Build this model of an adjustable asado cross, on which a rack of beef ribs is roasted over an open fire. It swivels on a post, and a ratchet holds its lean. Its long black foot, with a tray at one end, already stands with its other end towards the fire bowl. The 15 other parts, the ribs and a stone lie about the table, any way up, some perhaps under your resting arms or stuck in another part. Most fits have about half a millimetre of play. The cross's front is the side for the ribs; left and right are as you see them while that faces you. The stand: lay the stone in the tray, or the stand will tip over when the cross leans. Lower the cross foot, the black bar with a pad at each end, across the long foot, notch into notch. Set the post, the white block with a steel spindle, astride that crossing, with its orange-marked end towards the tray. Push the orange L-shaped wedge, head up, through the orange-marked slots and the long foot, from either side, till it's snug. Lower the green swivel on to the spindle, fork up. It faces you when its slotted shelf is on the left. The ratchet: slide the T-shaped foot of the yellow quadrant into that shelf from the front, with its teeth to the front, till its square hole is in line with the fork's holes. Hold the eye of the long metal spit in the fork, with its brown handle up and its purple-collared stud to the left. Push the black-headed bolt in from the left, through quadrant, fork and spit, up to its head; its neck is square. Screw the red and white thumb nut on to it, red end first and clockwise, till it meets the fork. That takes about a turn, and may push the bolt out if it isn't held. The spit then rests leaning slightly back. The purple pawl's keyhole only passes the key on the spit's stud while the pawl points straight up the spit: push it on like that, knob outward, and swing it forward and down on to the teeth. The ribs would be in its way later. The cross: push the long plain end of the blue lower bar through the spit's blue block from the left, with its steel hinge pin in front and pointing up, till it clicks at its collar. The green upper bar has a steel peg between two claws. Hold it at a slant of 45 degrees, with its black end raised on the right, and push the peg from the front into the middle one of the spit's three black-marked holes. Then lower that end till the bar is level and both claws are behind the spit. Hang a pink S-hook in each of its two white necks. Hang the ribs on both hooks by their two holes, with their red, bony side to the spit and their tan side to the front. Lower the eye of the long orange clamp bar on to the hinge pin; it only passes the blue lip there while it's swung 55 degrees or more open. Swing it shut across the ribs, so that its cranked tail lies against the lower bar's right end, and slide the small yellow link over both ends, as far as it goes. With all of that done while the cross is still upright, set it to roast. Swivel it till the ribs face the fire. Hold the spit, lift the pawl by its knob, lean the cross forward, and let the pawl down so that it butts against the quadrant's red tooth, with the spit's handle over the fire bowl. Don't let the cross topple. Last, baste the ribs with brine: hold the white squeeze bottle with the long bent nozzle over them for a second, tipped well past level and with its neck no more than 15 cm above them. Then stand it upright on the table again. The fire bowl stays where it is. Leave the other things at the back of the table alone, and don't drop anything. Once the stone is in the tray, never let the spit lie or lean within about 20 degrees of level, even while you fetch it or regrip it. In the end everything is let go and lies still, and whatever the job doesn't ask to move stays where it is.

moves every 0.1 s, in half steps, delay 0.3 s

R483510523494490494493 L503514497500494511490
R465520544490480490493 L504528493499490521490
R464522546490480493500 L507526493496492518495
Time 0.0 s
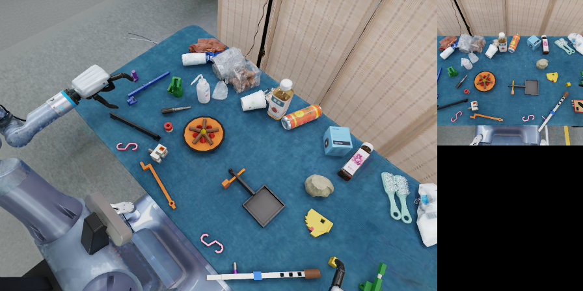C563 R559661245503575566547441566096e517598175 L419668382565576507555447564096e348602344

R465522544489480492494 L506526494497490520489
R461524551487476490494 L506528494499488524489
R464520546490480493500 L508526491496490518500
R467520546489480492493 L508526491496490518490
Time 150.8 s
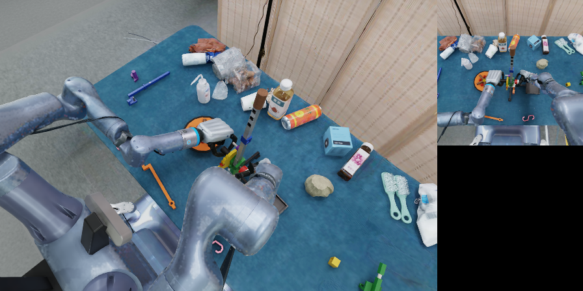C563 R518693321424559528562554557051e509581261 L506691340535586463577496564021e411627348

R516486510536500460500
R507496501529500464500
R501502496525500469500
R500500497527500470500
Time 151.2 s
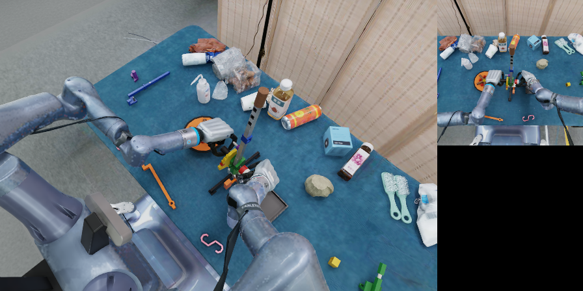C563 R520691322438566541573530562051e525592243 L506691340535586463577496564021e411627348

R499504496527500470500
R499504496527502470500
R499504496525502469500
R500502497526500467500
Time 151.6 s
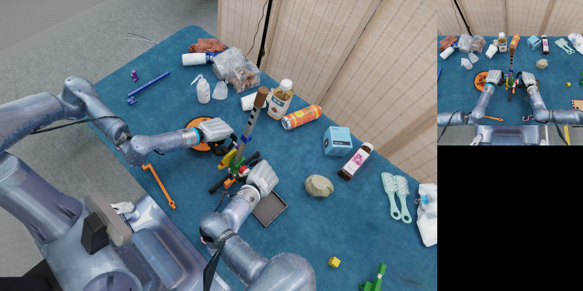C563 R521690322453569555576500565051e525609239 L506691340536586463577496564021e410627348

R497502497527500470500
R497504497527500470500
R496504499527500470500
R494504497525500469500
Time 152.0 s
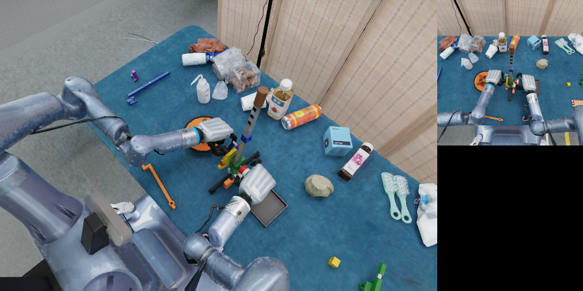C563 R521691322469567568573472562051e520625238 L506691340536586463577496564021e410627348

R494502497525500469500
R496502501518500479475
R497502506510500487475
R501500504504500496460
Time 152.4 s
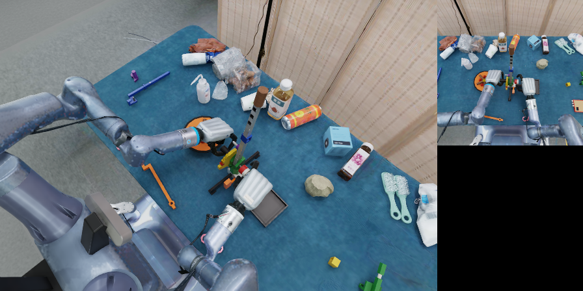C563 R521691322483558580564445554051e509638237 L506691340536586463577496564021e410627348

R500502500501498499472
R500500500500498500475
R500500500500500500476
R500500500500500500476
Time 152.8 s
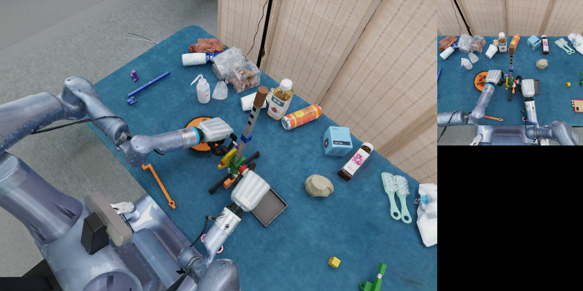C563 R521691323487554583560437550030e503644238 L506691340536586463576496564021e410627348

R500500500490500510490
R500500503480500523490
R501500504476498530490
R500498503475498529490
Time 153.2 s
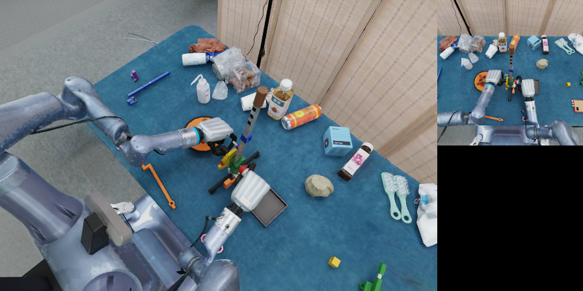C563 R521691323487555583561439551030e504643237 L506692340535586463576496564021e410627348

R501500501475500529490
R501500501476500530490
R501500501475498529490
R501500501475498529490
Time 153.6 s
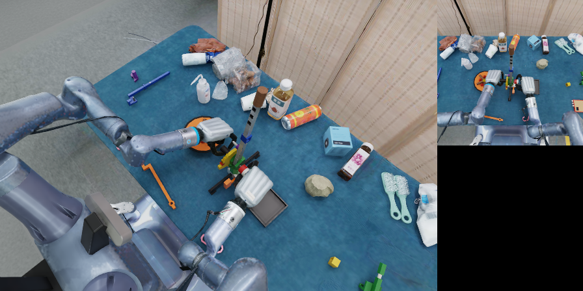C563 R521691323475564573570460559030e515631238 L506692340535586463576496564021e410627348

R501500501475500529490e530436495
R501500501475500529490e524436498
R500500500476500530490
R501500499475500529490 L501500496
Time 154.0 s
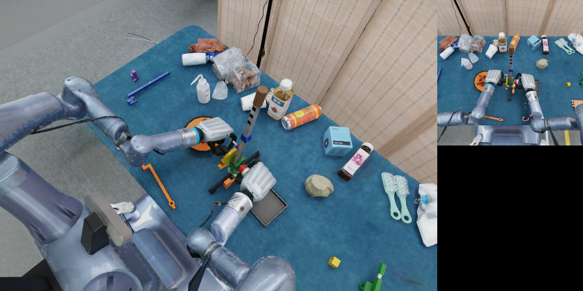C563 R521691323461569561575486564030e523618238 L506691341536586464576496564021e410627348

R501500499475500529490 L501500496
R501500499475500529490
R500502500476500530490
R500502500476502530490
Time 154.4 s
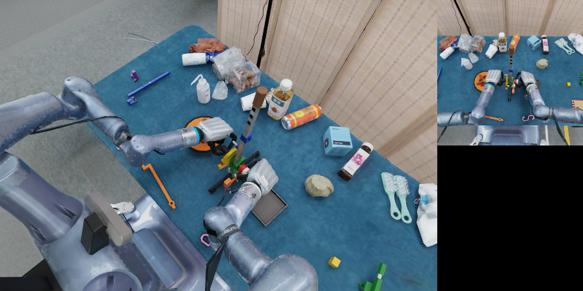C563 R521691324447569549575512565030e526605239 L506692341536586464576496565021e410627349

R501502499473502530490
R498508493475502529490
R500502500485502519490
R510502498489504511490
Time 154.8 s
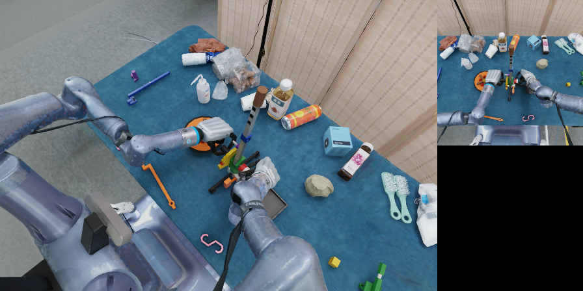C563 R521691324433565537570538561030e524591245 L506691341536586464576496565021e410627348

R501502499489504514490
R499502499483506523490e541562461
R497504497475510534490e538594464
R497504494472510540490e506600500 L500502497
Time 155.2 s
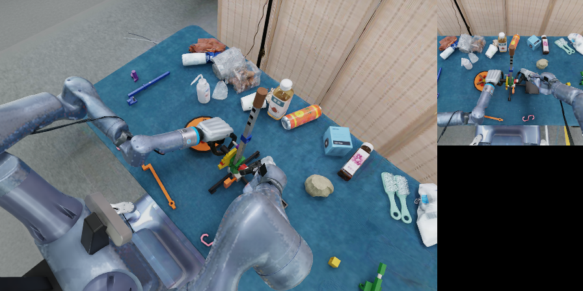C563 R521691324426561528564551558030e517584255 L506691341536586464576496565021e410627348

R496504493485512527490
R494504497496508510490
R496502499
R496502499
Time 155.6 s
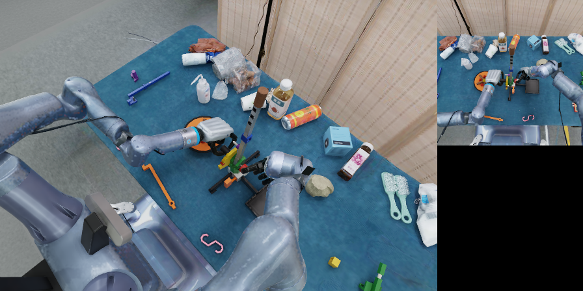C563 R521691324416551521554569548030e520597252 L506691341536586463576496564021e411627348

R496502499
R496502499
R496502499
R496502499
R497502497
hold
R497502497
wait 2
R497502497499498501514
R497502497499498501513
R499502499499500501511
hold
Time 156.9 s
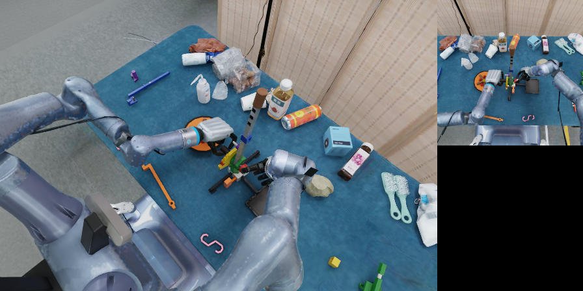C563 R521691324416549523554571546030e520598252 L506691341536586463576496564021e410627348

R504498501
R503498503
R508494500501500499525
R511488497501498499525
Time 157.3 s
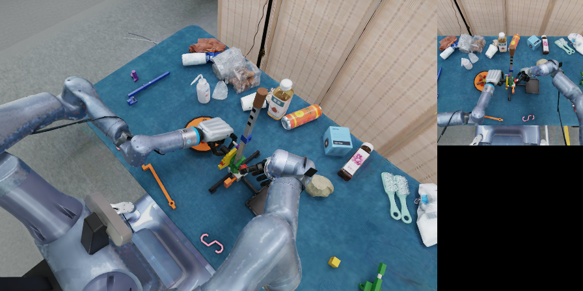C563 R520692323415548522553572546031e520599252 L506691341536586463576496564021e410627348

R508492497511498486514
R501496499521500476505
R501498493525494469500
R517496497519494469500
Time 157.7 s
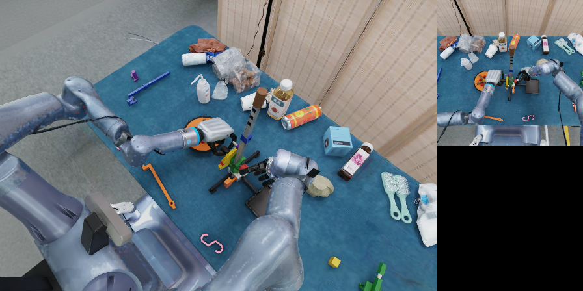C563 R521691323416550523554570547051e520596252 L506691341536586463576496564021e410627348

R497494497514488477500
R490500493514486477500e533526454
R491498497514490480500e545542440
R506494503522496471500e547564432
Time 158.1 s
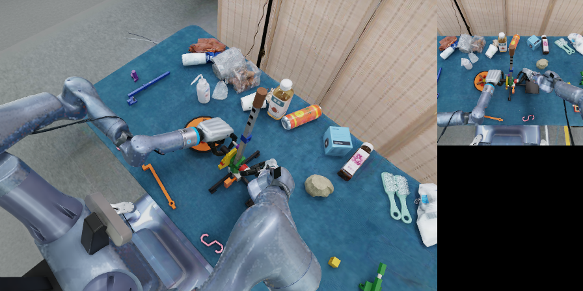C563 R523691323426558534566553553051e520584251 L506692341536586463576496564021e410627348

R509494506528498466500
R501502499526498467500
R500502497525498469500
R500502497527500470500
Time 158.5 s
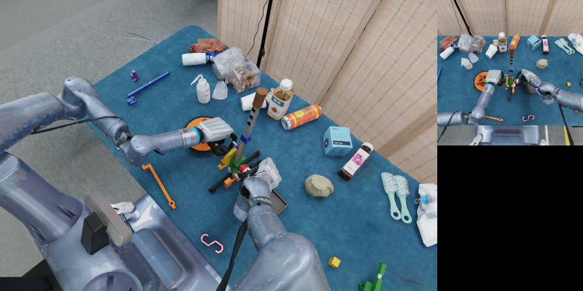C563 R521690323434565538571536561051e525591243 L506692341536586463576496564021e410627348

R499502499527500470500
R497504497524500470500
R496502499525500471500
R496502499527500470500
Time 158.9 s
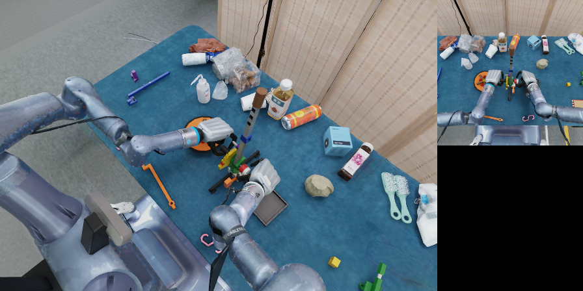C563 R522690323449569550575508565051e527607235 L506692341536586463576496564021e410627348

R497504497525500469500
R494504497527500470500
R496504499525500471500
R496504499524500470500
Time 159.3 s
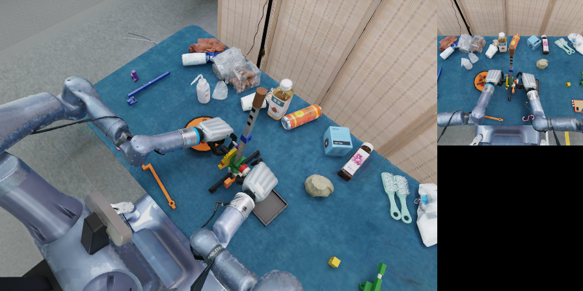C563 R521691322463568563574480564051e523622233 L506692341536586463576496564021e410627348

R497502503518500479474
R500504506511500489474
R501502504504500496460
R500502500500500497473
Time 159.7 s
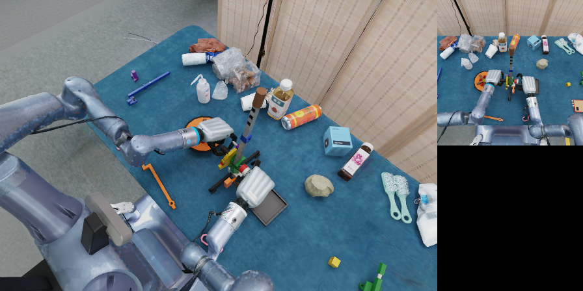C563 R521691322477563574568456559049e515635233 L506692341536586463576496564021e410627348

R500500500499500499476
R500500500500500500476
R500500500500500500476
R499500501489500511490
